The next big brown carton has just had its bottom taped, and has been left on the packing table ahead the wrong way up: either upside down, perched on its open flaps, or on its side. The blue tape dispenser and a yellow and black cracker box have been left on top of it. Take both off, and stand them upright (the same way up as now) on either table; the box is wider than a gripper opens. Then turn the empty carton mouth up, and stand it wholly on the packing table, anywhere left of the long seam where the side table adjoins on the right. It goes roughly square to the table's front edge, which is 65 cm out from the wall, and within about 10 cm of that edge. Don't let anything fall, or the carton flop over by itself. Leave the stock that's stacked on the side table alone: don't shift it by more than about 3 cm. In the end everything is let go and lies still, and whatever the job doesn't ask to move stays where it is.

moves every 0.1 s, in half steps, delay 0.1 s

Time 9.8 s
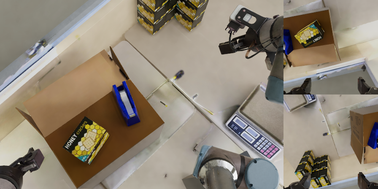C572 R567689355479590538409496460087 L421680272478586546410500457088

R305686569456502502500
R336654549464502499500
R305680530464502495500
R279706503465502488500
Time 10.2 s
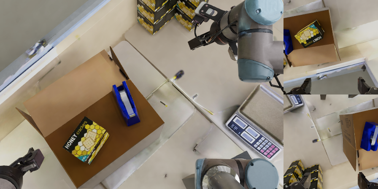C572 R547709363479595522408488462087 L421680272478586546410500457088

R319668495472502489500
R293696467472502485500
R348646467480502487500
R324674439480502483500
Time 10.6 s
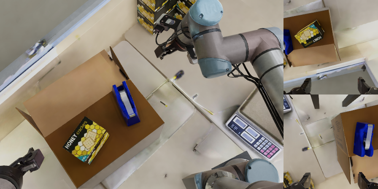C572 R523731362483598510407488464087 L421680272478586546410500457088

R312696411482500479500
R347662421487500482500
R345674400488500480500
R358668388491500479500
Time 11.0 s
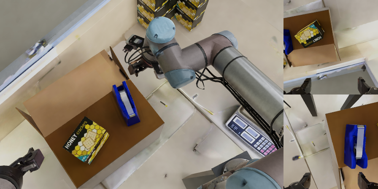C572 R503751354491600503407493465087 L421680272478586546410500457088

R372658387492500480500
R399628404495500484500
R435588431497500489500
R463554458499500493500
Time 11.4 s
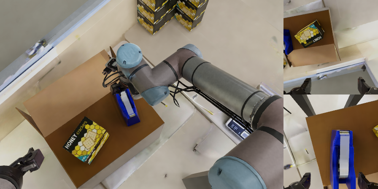C572 R489769341499600500406499465087 L421680272478586546410500457088

R483528477
R492514489
R496508495
R497504496
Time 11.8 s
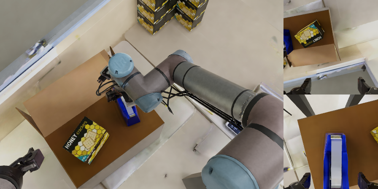C572 R487772339500600500406500465087 L421680272478586546410500457088

hold
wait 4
R504510505
R507522508
R511532513499502502500
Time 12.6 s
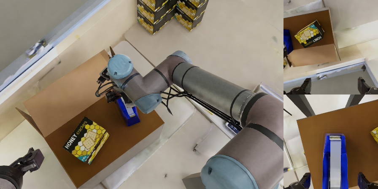C572 R486773338500600500406500465087 L421680272478586546410500457088

R512540516
R514542516
R514544516500504500500
R512544516
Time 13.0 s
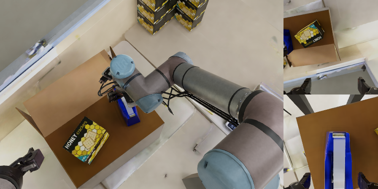C572 R488778340500600500406500466087 L421680272478586546410500457088

R510546515
R510546512
R510548512
R510548512
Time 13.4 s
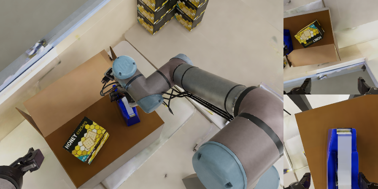C572 R489782342500600501406500467088 L421680272478586546410500457088

R500500500
R500500500500500500500
R504490493
R505480491
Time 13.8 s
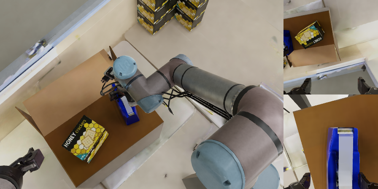C572 R488782343499600501406499467088 L421680272478586546410500457088

R506472489
R504472493
R500478496
R499484497
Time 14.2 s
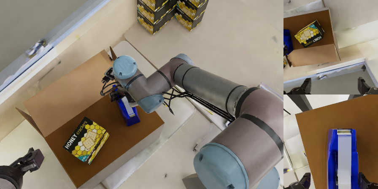C572 R489780341500600500406500467087 L421680272478586546410500457088

R498490499
R499492502
R499494502
R499496502
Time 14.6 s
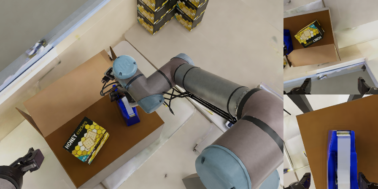C572 R489779341500600501406500467087 L421680272478586546410500457088

hold
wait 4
R495502493
R490502485
R486502479498498499500
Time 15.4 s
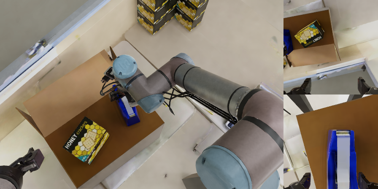C572 R489779341500600501406500467087 L421680272478586546410500457088

R484502475
R484504475
R488510480
R491514486
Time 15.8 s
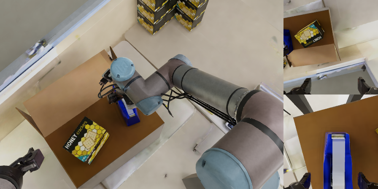C572 R487779338500600500406500466087 L421680272478586546410500457088

R496518491
R497520494
R498522495
R500522496
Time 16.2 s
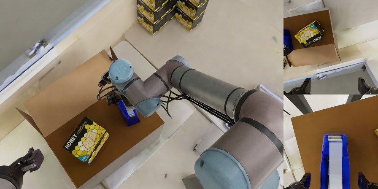C572 R486780338500600500406500466087 L421680272478586546410500457088

R500520496
R502518496
R502518496
R502516496
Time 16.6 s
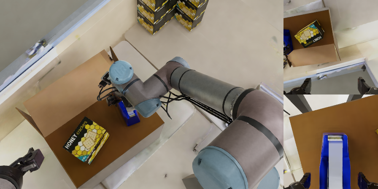C572 R486782338500600500406500466087 L421680272478586546410500457088

R501516498
R501514498
R501512498
R502512496
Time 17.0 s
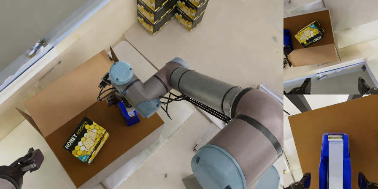C572 R486784338500600500406500466087 L421680272478586546410500457088

R502512496
R502512496
R502512496
R501512498
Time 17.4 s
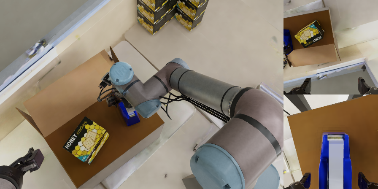C572 R486784337500600500406500466087 L421680272478586546410500457088

R501512498
R501512498
R502512496
R502510496
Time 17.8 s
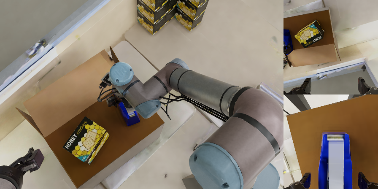C572 R486785338500600500406500466087 L421680272478586546410500457088

R502508496498500499460
R502508496498500499460
R502506496498500499460
R499504497
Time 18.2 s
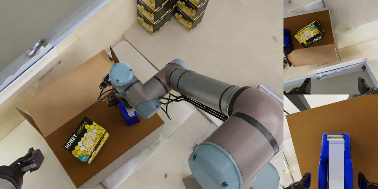C572 R486786337500600500406500466071 L421680272478586546410500457088

R501504498500500500469
R501502498500500500477
R501502498500500500477
R501502498500500500477
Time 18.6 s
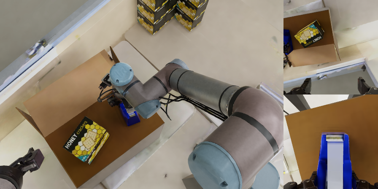C572 R486786337499600500406500466063 L421680272478586546410500457088

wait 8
R501456498
R501412498
R501412498
R498422504
R498450504
R498472504
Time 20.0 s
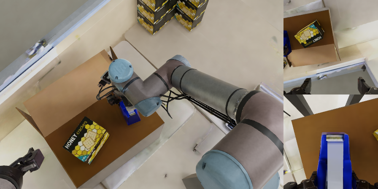C572 R486777337500600499406500466063 L421680272478586546410500457088

R498484504
R498490504
R498492504
R499496502
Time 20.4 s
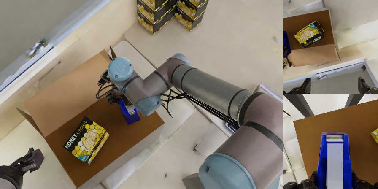C572 R486775337500600500406500466063 L421680272478586546410500457088

hold
hold
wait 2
R524506540504500497490
R582516623512502495490
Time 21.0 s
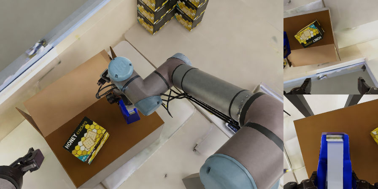C572 R486775337500600500406500466063 L421680272478586546410500457088

R649524697519506490490
R638522680516506491490
R642522668517506489490
R601516608511504492490
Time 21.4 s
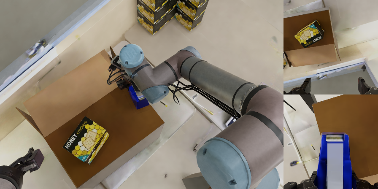C572 R500777358503600507405505468063 L421680272478586546410500457088

R566512567506502494490
R538508536
R519506515
R510504507
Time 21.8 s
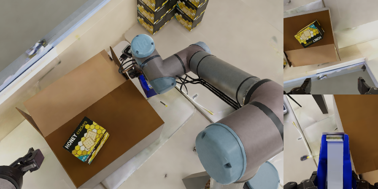C572 R508778366505599510405508469063 L421680272478586546410500457088

R505504503
hold
hold
hold
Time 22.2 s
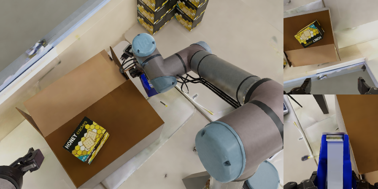C572 R509778366506599510405508469063 L421680272478586546410500457088

R500506509
R506524535500496500490
R518552577498490499490
R535590625496484500490
R559634670494478499490
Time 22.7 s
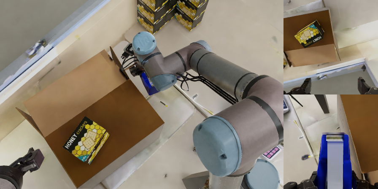C572 R510782372506599509406509467063 L421680272478586546410500457088

R589678703491474500490
R577650666493478501490
R604684675493474501490
R579638624495482502490
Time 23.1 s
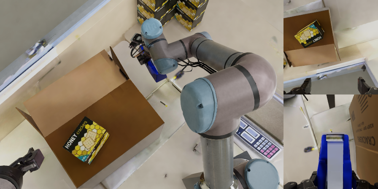C572 R519801394505600506410507457063 L421680272478586546410500457088

R611680640495478502490
R643722648492474502490
R622688619495478502490
R650724618494474503490
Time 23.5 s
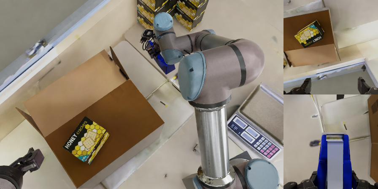C572 R533823411504600504414506449063 L421680272478586546410500457088

R613668581495480502490
R639700576494478503490
R658726566495476504490
R630684549495480504490
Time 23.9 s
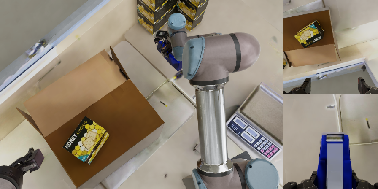C572 R549847422503600502420503441063 L421680272478586546410500457088

R640698536495480504490
R634690521497480505490
R625678512498482504490
R602646504498484504490
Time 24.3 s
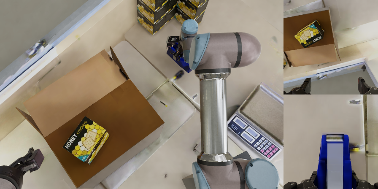C572 R566871427501600500425501434063 L421680272478586546410500457088

R568600500499490502490
R539558498499494502490
R519530499
R507514499
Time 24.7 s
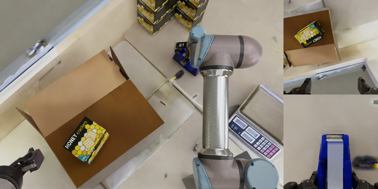C572 R574882427500600500428500431063 L421680272478586546410500457088

R503508499
R503506499
R503506499
R503506499
R503506499
R503508499
R500500500
hold
R498492495
R496484491
R494474486
R493466487
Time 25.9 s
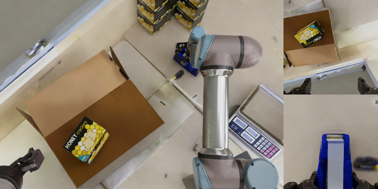C572 R574882426500600499428499431063 L421680272478586546410500457088

R494468494500500500525
R493476496500500500525
R495484497500500500525
R496490498500500500525
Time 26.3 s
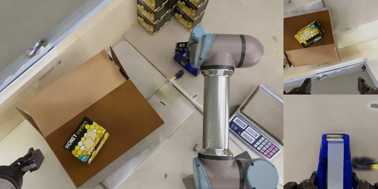C572 R574879425500600500428500431071 L421680272478586546410500457088

R496494498500500500517
R496496498
R496498498
hold
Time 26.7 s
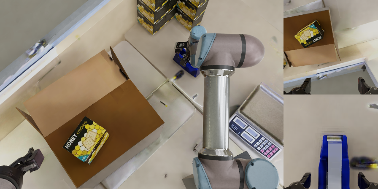C572 R574878425500600500428500431087 L421680272478586546410500457088

hold
hold
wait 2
R502458501
R502416501
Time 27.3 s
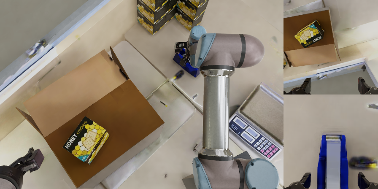C572 R573878425500600500428500431087 L421680272478586546410500457088

R502370501
R501338498
R501368498
R501406498
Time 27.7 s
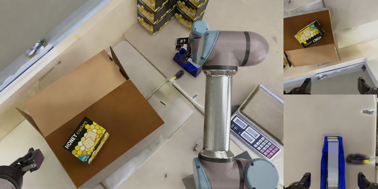C572 R573862425500600500428500431087 L421680272478586546410500457088

R501446498
R501474498
R501488498
R501496498
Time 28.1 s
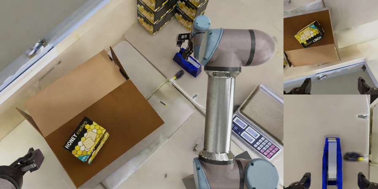C572 R573855425500600500428500431087 L421680272478586546410500457088

hold
R501504498
R500506500
R500506500
R500504500
R500504500
hold
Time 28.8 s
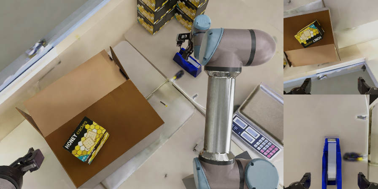C572 R573855425500600500428500431087 L421680272478586546410500457088

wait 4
R486490493500494504500
R446460474495482513500
R386416437492464528500
R319362393489442542500
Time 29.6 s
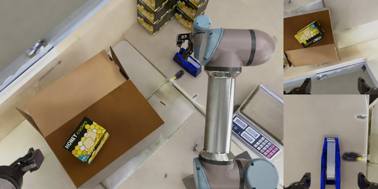C572 R570853423497600499431497428087 L421680272478586546410500457088

R340378401489450537500
R300340360490436549500
R349378388491452538500
R311338341492440550500
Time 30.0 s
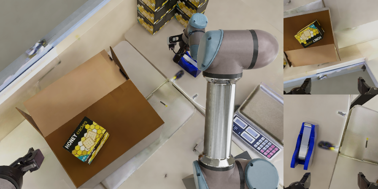C572 R548837410480598491452483414087 L421680272478586546410500457088

R355374371495454540500
R321336321494442554500
R363372357496456541500
R337338312497446553500
